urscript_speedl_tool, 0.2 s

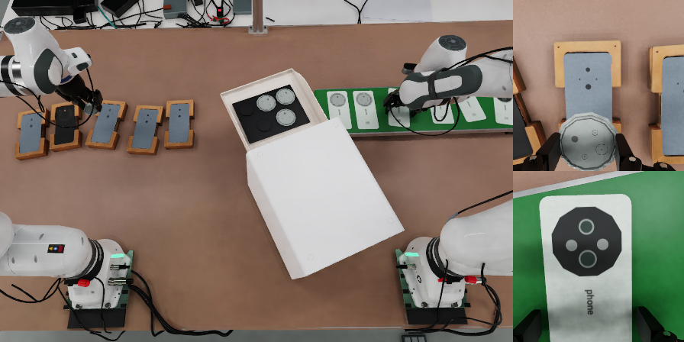R 510 999 597, 0 100 0, 99 0 -15, 89. L -584 895 571, -3 100 -1, 99 3 -13, 53. Camera 1047, -2 94 35, 100 2 0

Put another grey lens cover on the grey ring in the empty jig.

speedl(in_tool([0.000, 0.002, 0.000, 0.00, 0.00, 0.00]), a=5) # right
rq_move(1) # right
speedl(in_tool([0.041, -0.275, 0.115, -0.02, 0.02, -0.50]), a=5) # left
rq_move(134) # left
